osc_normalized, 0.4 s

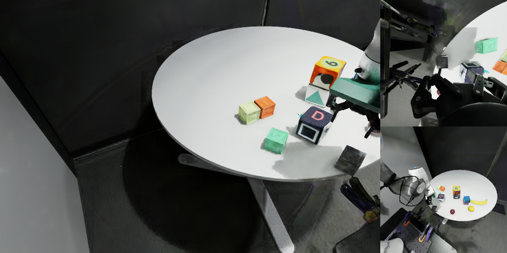R 399 11 136, -1 0 -100, 95 31 -1, 83. Camera 149 559 649, 65 -25 -72, -43 -90 -7

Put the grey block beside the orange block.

[-0.131, -0.031, -0.162, 0.000, 0.006, 0.033, -0.86]
